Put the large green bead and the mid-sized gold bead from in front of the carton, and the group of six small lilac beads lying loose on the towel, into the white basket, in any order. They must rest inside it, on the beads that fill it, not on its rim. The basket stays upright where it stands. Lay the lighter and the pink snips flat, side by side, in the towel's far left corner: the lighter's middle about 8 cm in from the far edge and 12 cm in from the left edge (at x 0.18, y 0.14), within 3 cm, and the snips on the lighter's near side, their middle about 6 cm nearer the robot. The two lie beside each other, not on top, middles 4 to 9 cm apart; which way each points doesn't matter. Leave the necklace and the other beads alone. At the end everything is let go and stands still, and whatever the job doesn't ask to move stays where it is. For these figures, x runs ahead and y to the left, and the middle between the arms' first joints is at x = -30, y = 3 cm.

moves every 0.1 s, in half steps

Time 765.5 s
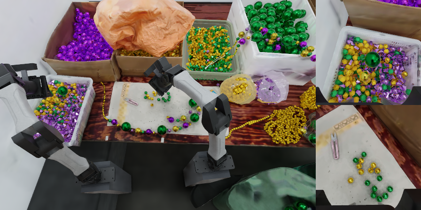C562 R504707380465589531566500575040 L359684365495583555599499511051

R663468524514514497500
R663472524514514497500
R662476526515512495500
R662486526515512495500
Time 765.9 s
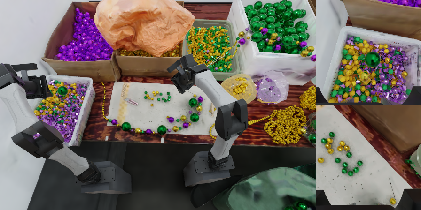C562 R533706383474589536576496565040 L359684365495583555599499511051

R664494527513510495500
R663506531513508495500
R660512536515506495500
R650528540515500495500
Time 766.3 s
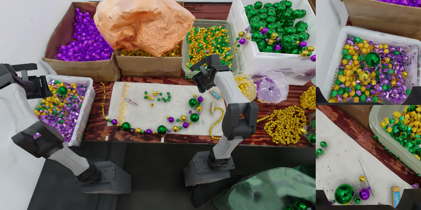C562 R562710385482590539583493555040 L359684365495583555599499511051

R641542546515496495500
R605562554514492497500
R572582556512488498500
R531572550509486499500
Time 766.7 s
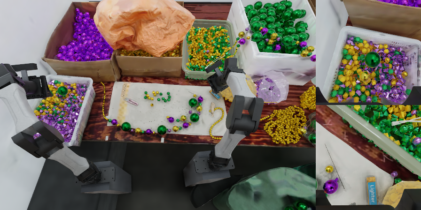C562 R581721389484590540585492552040 L359684365495583555599499511051

R507552546511486500500
R496518542515488500500
R497500533515492500500
R497496527513492501500
